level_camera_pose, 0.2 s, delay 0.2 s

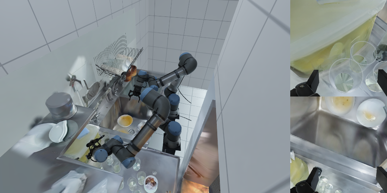R -114 1023 1102, -30 85 -44, 95 31 -5, 88. L -385 1065 589, -41 74 53, 79 0 62, 88. Camera 1604, 0 66 76, 100 0 0
R472756526470585456595531495088 L404766397459574553579500562088

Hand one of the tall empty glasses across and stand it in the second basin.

R476764530466573440590507457088
